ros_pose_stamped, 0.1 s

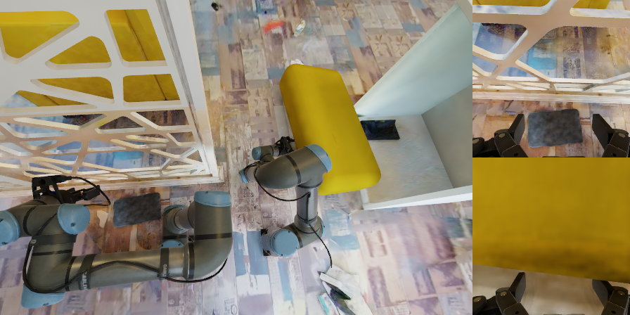R 534 -479 35, 19 -95 -27, -98 -21 5, 87. L 267 517 427, 50 -1 -87, 3 -100 3, 87. Camera 71 -1 1217, 33 -6 -94, -9 -100 4
right_pose: {position: {x: 0.5340, y: -0.4791, z: 0.0355}, orientation: {x: 0.628, y: -0.489, z: 0.458, w: 0.396}}
right_gripper: {position: 0.0870}
left_pose: {position: {x: 0.2666, y: 0.5173, z: 0.4268}, orientation: {x: 0.966, y: 0.018, z: 0.256, w: 0.011}}
left_gripper: {position: 0.0874}

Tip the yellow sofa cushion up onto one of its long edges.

right_pose: {position: {x: 0.5345, y: -0.4820, z: 0.0351}, orientation: {x: 0.619, y: -0.496, z: 0.441, w: 0.419}}
right_gripper: {position: 0.0876}
left_pose: {position: {x: 0.2667, y: 0.5172, z: 0.4268}, orientation: {x: 0.966, y: 0.018, z: 0.256, w: 0.011}}
left_gripper: {position: 0.0875}
